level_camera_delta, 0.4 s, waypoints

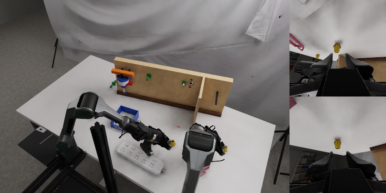R 378 944 624, 69 70 19, -27 0 96, 41. L 110 950 651, 61 73 32, -56 10 82, 39. Camera 1018, 0 70 71, 100 0 0

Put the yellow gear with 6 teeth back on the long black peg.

R504500498500503501499 L485506505451461486501
